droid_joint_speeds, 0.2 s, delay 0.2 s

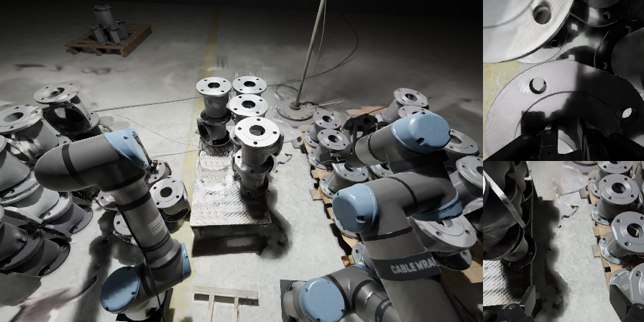R joints -71 -52 -111 -78 82 16, 369 -356 626, 48 2 -88, 2 -100 -2, 87. L joints -59 -121 -103 -46 90 -171, 583 504 187, 0 0 -100, -37 93 0, 26. Camera -52 -43 1112, 64 1 -77, 5 -100 3

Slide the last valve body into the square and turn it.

[0.00, 0.00, 0.00, 0.00, 0.00, 0.00, 0.00, 0.00, 0.02, -0.06, 0.06, -0.01, -0.20, 0.69]
